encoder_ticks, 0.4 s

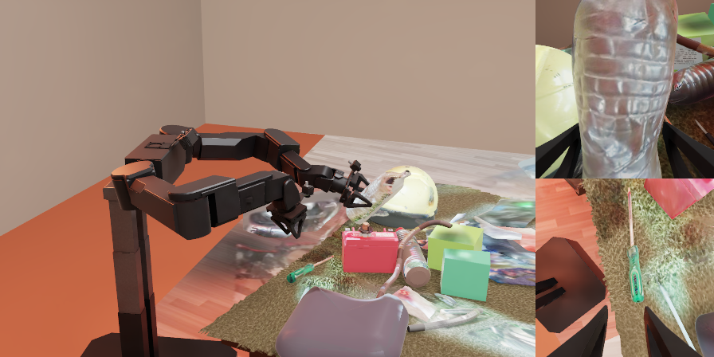R joints -103 51 99 -107 -98 -5 71, 550 -185 141, 19 24 -95, 77 -63 -1, 35. L joints 81 -31 -91 87 70 46 -25, 778 143 129, 93 -9 -35, -17 -96 -23, 77. Torso joints 120. Base. Camera 675 -1691 853, -12 93 -34, 99 13 0
881,2632,3173,828,931,1996,2854,35,2970,1700,1008,3034,2847,2576,1760,77,120,0,0,2048

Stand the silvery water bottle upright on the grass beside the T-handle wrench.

881,2632,3173,828,931,1996,2854,36,2870,1680,1087,3044,2835,2541,1972,50,120,0,0,2048
